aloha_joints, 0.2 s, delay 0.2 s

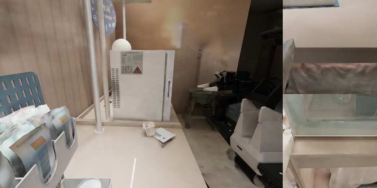R joints -6 9 -3 -3 3 -1, 148 -339 216, 99 -4 -10, -5 -100 -4, 98. L joints -1 7 -3 -2 -2 -1, 135 323 211, 99 -5 -12, -5 -100 1, 96. Camera 559 550 428, 1 -96 -28, -100 -1 0
[-0.017, 0.114, -0.046, -0.027, -0.042, -0.015, 0.98, -0.103, 0.162, -0.058, -0.059, 0.047, -0.015, 1.00]

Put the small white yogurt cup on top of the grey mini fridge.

[-0.186, 0.548, -0.313, -0.219, -0.123, -0.014, 0.82, -0.524, 0.648, -0.310, -0.301, 0.333, -0.033, 1.00]
